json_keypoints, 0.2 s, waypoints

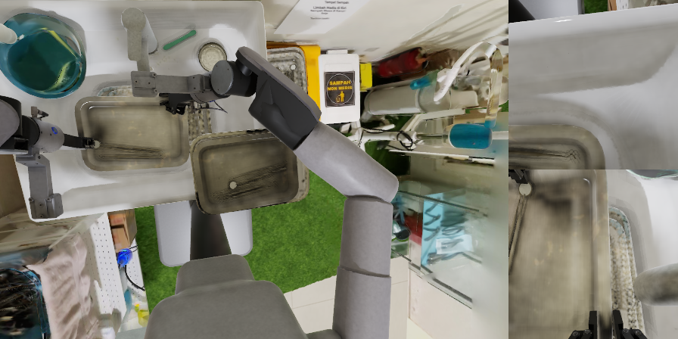R 467 89 19, -5 57 -82, 100 -3 -8, 15. L 360 289 16, -17 -5 -98, 3 100 -6, 18. Camera 397 20 738, -17 -21 -96, -4 -97 22
{"right": {"points": [473.5, 19.7, 117.4, 449.7, 89.0, 20.7, 484.4, 88.0, 17.8]}, "left": {"points": [381.1, 295.0, 133.8, 360.7, 307.5, 14.7, 359.6, 269.9, 16.9]}}

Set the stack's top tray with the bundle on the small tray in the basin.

{"right": {"points": [480.3, 14.0, 105.7, 462.6, 82.0, 7.9, 482.5, 81.6, 6.1]}, "left": {"points": [385.3, 286.5, 121.6, 364.7, 289.8, 3.0, 364.5, 269.8, 4.2]}}
